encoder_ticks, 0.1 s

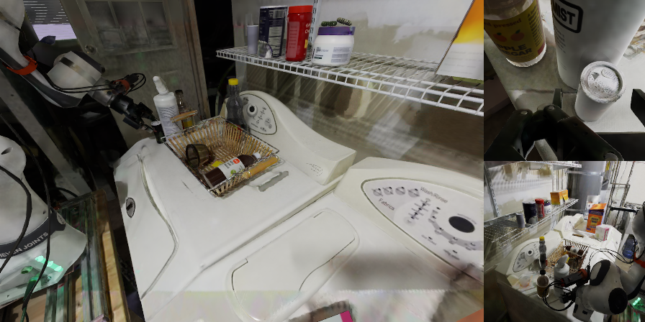R joints 44 1 7 -142 -60 129 -47, 393 280 70, 54 -36 -76, -58 -81 -2, 70. Camera 274 -544 437, 44 66 -60, 81 -58 -4
2553,2054,2129,429,1370,3514,1509,70

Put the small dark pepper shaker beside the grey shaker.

2547,2067,2123,432,1355,3525,1518,70
